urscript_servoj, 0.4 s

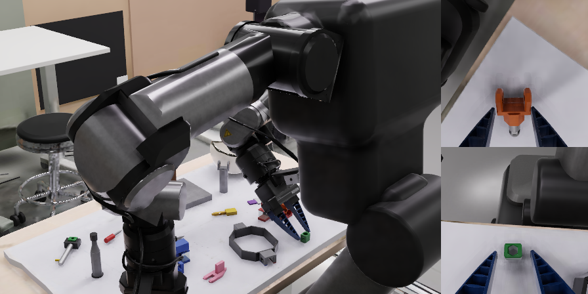R joints -69 -23 104 -53 62 -81 -57, 176 -123 21, -71 -7 -70, -10 100 0, 39. L joints -5 79 -52 -121 44 47 -91, 178 319 22, 6 -8 -100, 79 62 0, 39. Camera -554 884 768, 65 -65 -40, -71 -70 0
servoj([-1.2103, -0.4014, 1.8158, -0.9237, 1.0792, -1.4172, -1.0014]) # right
rq_move(158) # right
servoj([-0.0903, 1.3837, -0.9001, -2.1156, 0.7709, 0.8157, -1.5827]) # left
rq_move(157) # left

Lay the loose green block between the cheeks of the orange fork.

servoj([-1.1939, -0.4001, 1.8231, -0.9280, 1.0872, -1.3972, -0.9995]) # right
rq_move(160) # right
servoj([-0.0949, 1.3578, -0.9079, -2.0890, 0.7595, 0.8123, -1.5722]) # left
rq_move(155) # left
